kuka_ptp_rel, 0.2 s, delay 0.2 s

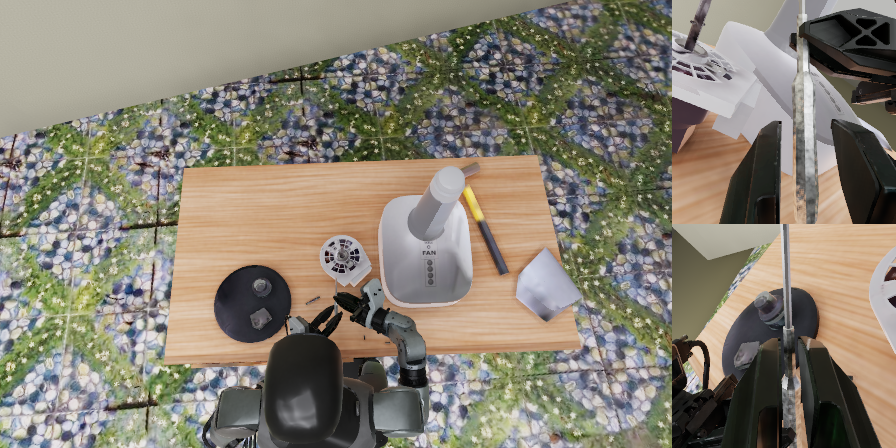R joints -9 -11 -7 -34 31 64 42, 235 -36 172, 48 83 -29, 59 -55 -59, 7. L joints 2 23 -45 0 -38 -29 -14, 204 -28 136, 73 -68 9, -63 -60 50, 25. Camera 66 -42 1169, 34 1 -94, 0 -100 -1

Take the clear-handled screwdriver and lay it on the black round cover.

R: PTP_REL {A1 -0.02, A2 0.00, A3 -0.02, A4 0.09, A5 0.01, A6 -0.05, A7 -0.04}
R: GRIP(0.0)
L: PTP_REL {A1 -0.02, A2 0.22, A3 0.05, A4 -0.17, A5 -0.25, A6 0.32, A7 0.23}
L: GRIP(0.0)
